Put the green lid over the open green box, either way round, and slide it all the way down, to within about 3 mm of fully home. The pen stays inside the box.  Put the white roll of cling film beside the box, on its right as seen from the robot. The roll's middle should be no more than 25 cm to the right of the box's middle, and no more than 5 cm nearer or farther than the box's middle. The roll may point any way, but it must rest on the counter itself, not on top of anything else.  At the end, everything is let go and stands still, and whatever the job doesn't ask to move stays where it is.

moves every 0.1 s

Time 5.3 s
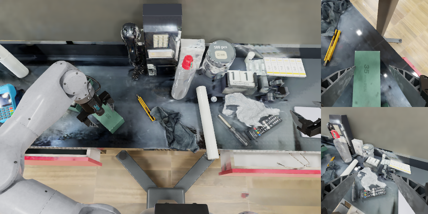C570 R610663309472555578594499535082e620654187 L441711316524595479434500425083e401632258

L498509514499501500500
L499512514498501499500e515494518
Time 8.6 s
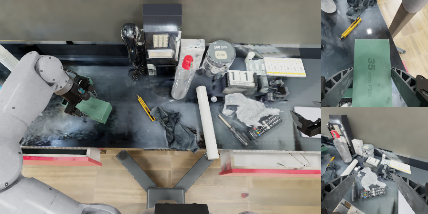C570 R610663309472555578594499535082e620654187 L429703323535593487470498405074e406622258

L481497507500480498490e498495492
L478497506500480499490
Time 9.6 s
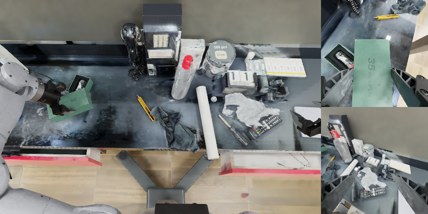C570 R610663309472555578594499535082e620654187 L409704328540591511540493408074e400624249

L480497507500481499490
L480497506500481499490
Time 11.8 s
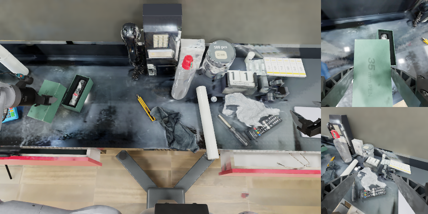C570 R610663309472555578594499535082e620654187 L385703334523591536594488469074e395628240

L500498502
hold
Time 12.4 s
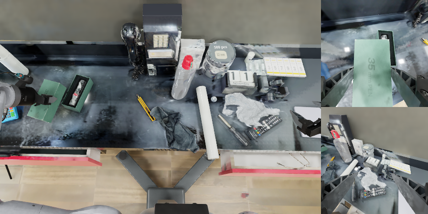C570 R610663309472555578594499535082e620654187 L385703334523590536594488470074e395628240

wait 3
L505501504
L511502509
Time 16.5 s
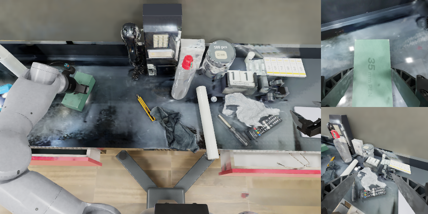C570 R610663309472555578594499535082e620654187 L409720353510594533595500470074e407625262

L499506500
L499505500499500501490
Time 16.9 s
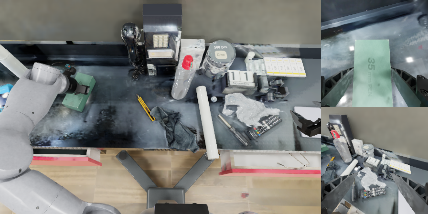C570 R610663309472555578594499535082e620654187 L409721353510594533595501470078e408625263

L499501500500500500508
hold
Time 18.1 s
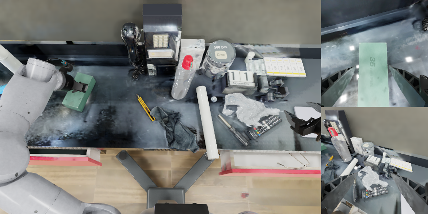C570 R605666310474558577595499532082e620654187 L408713352510594532595500470082e408622260

R481514502496501499500e500484500 L496463499
R479519501493502498496 L489468494
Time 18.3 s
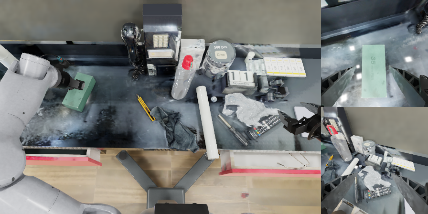C570 R602669311476561575595500531082e620651187 L407706351510594532595500469082e408619258

R474521501493502498500 L482471488
R469521503493502498495 L477477484e498487484
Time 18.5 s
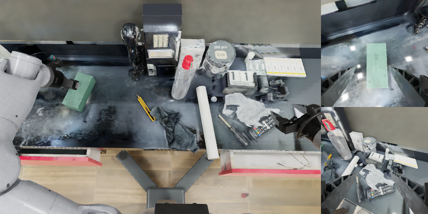C570 R597672311479565573596500528078e621651189 L403701348510594532595500469082e407617255

R470522502493502499500e505486514 L476481483e499488485
R469522502493501499500e505482516 L474482483
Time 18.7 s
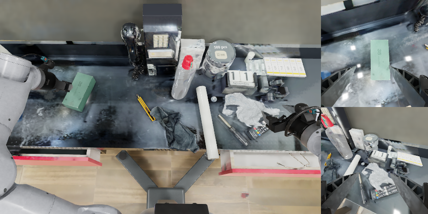C570 R592676312480568571597501526077e622649192 L398698345510594532595500469082e407615252

R472525502492502498500 L475482484
R470524502492501498500 L484489491
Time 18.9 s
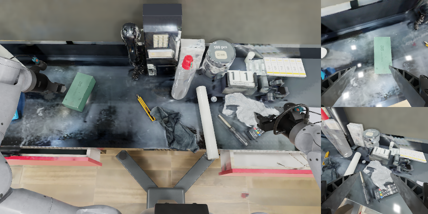C570 R587681313483572567597501523077e624647196 L393695342510594532595501469082e406614249

R469522502493501498500 L495495497
R469521502493501498494 Le506494502
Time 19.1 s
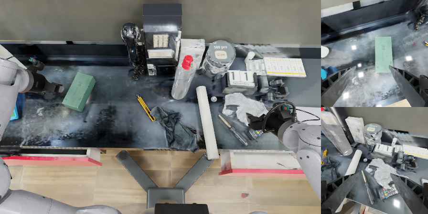C570 R582685313486575564598501521075e625647202 L393694342510594533595500470082e406614248

R467521503493501499494 Le507494503
R467521503493501499495e506507541
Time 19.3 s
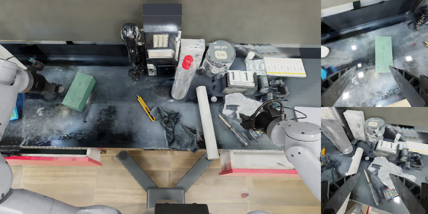C570 R576689314488579561598501519071e627648210 L393694341510594533595501470082e407613249

R467521503493501499500
R468523502493501499500
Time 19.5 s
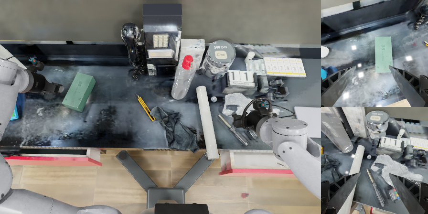C570 R571693315490582557599500516070e627651218 L393694341510594533595501470082e407613249

R466522502493501499500
R466521502493501500495
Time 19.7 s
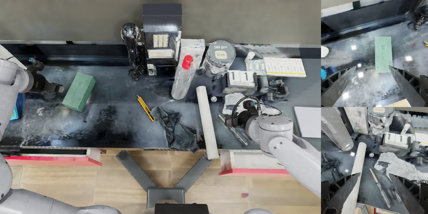C570 R566697315492584553599500514069e627655227 L393694341510594533595501470082e407612249

R465521503493501500495 Le507495504
R478514502496500500500 Le507495505
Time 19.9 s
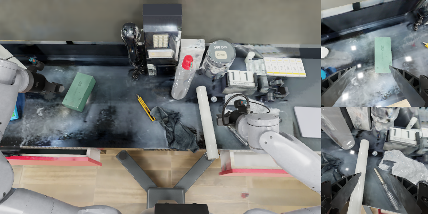C570 R560701316493587550599500513065e625659235 L393694342510594533595500470082e408612249

R479511502497499500500
R483512502496502499500
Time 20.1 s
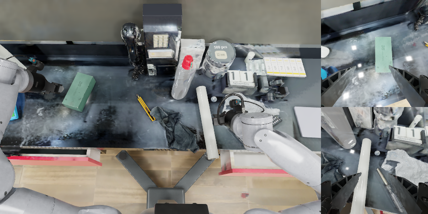C570 R558703316495588548599499512065e624661240 L393694341510594533595501470082e409611250

R479513501495501500500
R487506501e495497514
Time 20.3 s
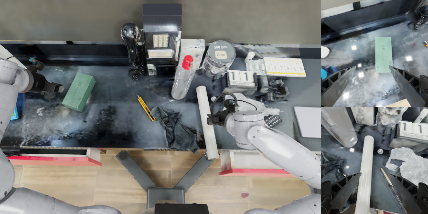C570 R554706316495589545599500512065e622663244 L393694341510594533595501470082e409611250

R490505501498500500500e497492511
R493503503
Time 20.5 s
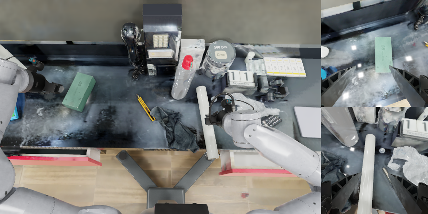C570 R552707316495590544599500511065e621662246 L393694341510594533595501470082e409611250

R491504503499501500500
R492505502
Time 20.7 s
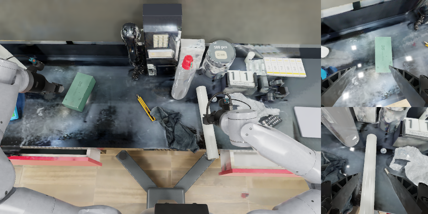C570 R551708317495590544599500511065e621662248 L393694341510594533595501470082e409611250

R494504501498501500500 Le505497504
R495504500e497490507 Le505497504
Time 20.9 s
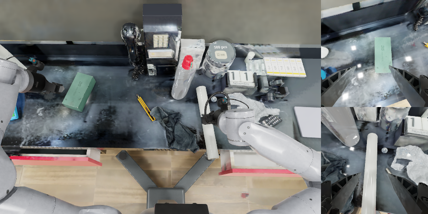C570 R549709317495591542599500510065e620662250 L393694342510594533595500470082e410610250

R495503501e498487507
R497500503500500499500
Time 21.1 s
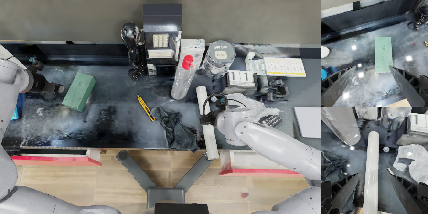C570 R549709317496591542599500510065e620660251 L393694341510594533595501469082e410610250

R497501502
R497502501499501500500
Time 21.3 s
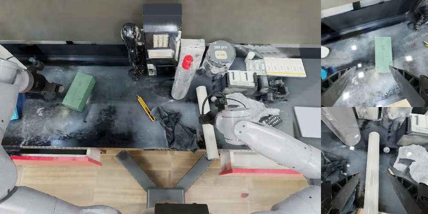C570 R548710317496591541600500510065e619659252 L393694341510594533595501470082e410610250

Re499493503
Re500493502
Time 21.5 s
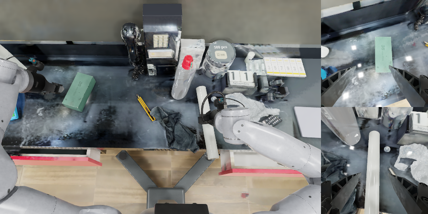C570 R548710317496591541600500509065e619659252 L393694341510594533595501470082e410610250

R500498501
hold
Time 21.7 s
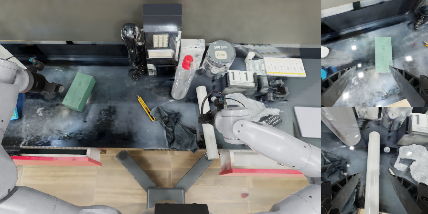C570 R548710317496591541600500509065e619658253 L393694341510594533595501470082e410610250

hold
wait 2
R498506499
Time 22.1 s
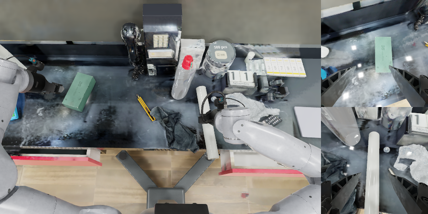C570 R548710317496591541600500509065e619658253 L393694341510594533595501470082e410610250

R496511498
R496518497
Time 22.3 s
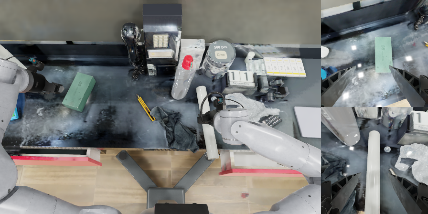C570 R547712318496591541600500509065e619659253 L393694341510594533595501470082e410610250

R496520497
R497518497e499496503
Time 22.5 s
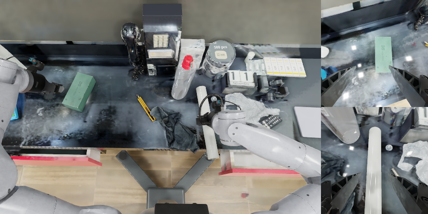C570 R547715317496591541600500509065e618660253 L393694341510594533595501470082e410610250

R498515498e499494502
R501509501
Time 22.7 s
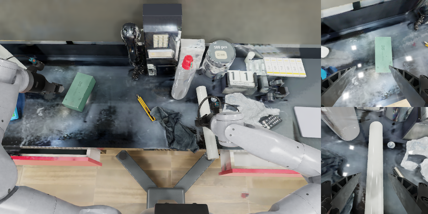C570 R546719317496591541600500509065e618659253 L393694341510594533595501470082e410610250

R501508500
R500508499
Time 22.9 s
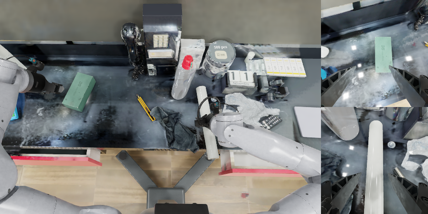C570 R546720317496591541600500509065e618659253 L393694341510594533595501470082e410610250

R500508499
R500507500
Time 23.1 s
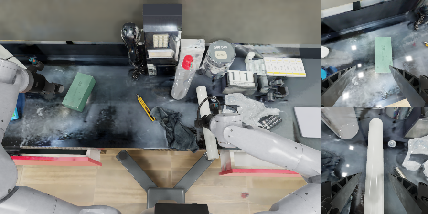C570 R546721317496591541600500509065e618659253 L393694341510594533595501470082e410610250

R500507499
R500507499e499495502
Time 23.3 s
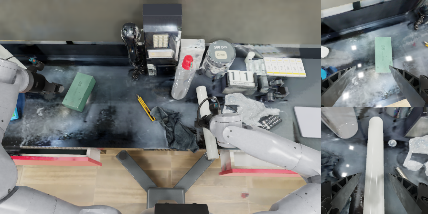C570 R546723317496591541600500509065e618659254 L393694341510594533595501470082e410610250

R500506499e499494502
R501500502501500499463
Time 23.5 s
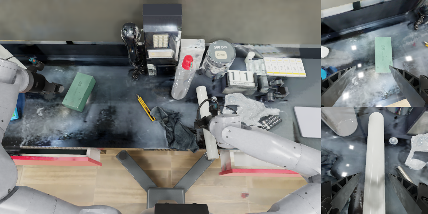C570 R546724317496591540600500509059e618658254 L393694341510594533595501470082e410610250

R501499502501500500463
R500499501500500500476
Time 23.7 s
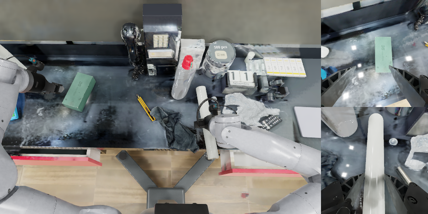C570 R546724317496591541600500509043e618658254 L393694341510594533595501470082e410610250

R501500500500500500486
R501500500500500499486
